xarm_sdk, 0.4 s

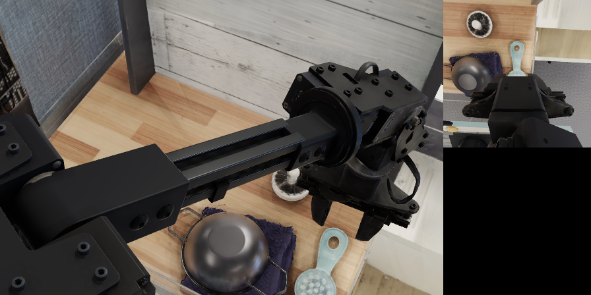R 292 -121 107, -1 1 -100, 6 -100 -1, 30. Camera 15 -142 572, 51 28 -82, 48 -88 0
arm.set_servo_cartesian([291.6, -120.7, 106.5, -179.3, 0.5, 3.7])
arm.set_gripper_position(492)

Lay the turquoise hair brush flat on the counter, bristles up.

finish()
